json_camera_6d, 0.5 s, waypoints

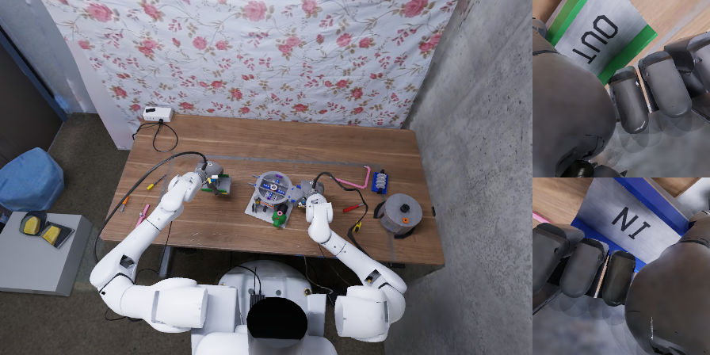R 147 86 1315, -4 52 85, -37 79 -49, 77, tips -70 -121 229, -69 -217 230, -21 -142 134, -1 -145 130, 17 -145 120. L -218 29 1317, -23 49 84, 8 -85 52, 78, tips -88 124 216, -90 221 214, -35 150 115, -15 151 116, 7 157 113. Camera 1264, 2 -51 -86
{"right": {"position": [0.147, 0.086, 1.315], "rotation": [0.926, 0.338, -0.165, -0.374, 0.786, -0.492], "gripper": 0.077, "thumb": [-0.070, -0.121, 0.229], "index": [-0.069, -0.217, 0.230], "middle": [-0.021, -0.142, 0.134], "ring": [-0.001, -0.145, 0.130], "little": [0.017, -0.145, 0.120]}, "left": {"position": [-0.218, 0.029, 1.317], "rotation": [-0.969, -0.191, -0.157, 0.083, -0.849, 0.522], "gripper": 0.078, "thumb": [-0.088, 0.124, 0.216], "index": [-0.090, 0.221, 0.214], "middle": [-0.035, 0.150, 0.115], "ring": [-0.015, 0.151, 0.116], "little": [0.007, 0.157, 0.113]}}

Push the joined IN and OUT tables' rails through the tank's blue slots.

{"right": {"position": [0.151, 0.078, 1.321], "rotation": [0.981, 0.178, -0.071, -0.189, 0.836, -0.515], "gripper": 0.035, "thumb": [-0.070, -0.121, 0.229], "index": [-0.069, -0.217, 0.230], "middle": [-0.021, -0.142, 0.134], "ring": [-0.001, -0.145, 0.130], "little": [0.017, -0.145, 0.120]}, "left": {"position": [-0.218, 0.029, 1.317], "rotation": [-0.969, -0.191, -0.157, 0.083, -0.849, 0.522], "gripper": 0.035, "thumb": [-0.088, 0.124, 0.216], "index": [-0.089, 0.221, 0.214], "middle": [-0.035, 0.150, 0.115], "ring": [-0.015, 0.151, 0.116], "little": [0.007, 0.157, 0.113]}}
